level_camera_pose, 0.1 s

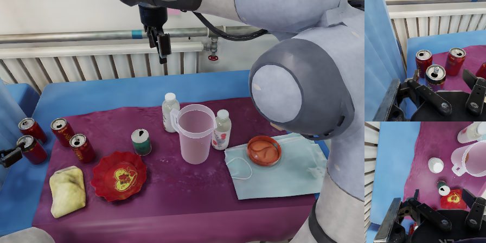R -84 467 655, -1 100 0, 40 0 -91, 87. L -566 653 455, 9 43 90, 100 0 -10, 88. Camera 818, -2 77 64, 100 2 0
R479617414499600500540500409087 L358663364509543590600500490088

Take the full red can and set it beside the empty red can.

R479617414500600500540500408088 L358663364509542590600500491088
